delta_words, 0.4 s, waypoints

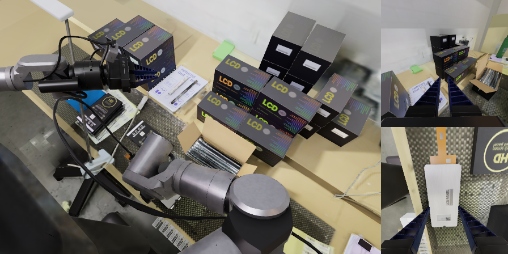R -99 733 153, -6 100 5, 65 0 76, 73. L -116 509 467, 97 12 19, 19 0 -98, 19. Camera 749, 0 88 47, 100 0 0

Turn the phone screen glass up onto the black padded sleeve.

R right 3 up 34 near 2 close 5 L right 0 tipaway 0 open 1
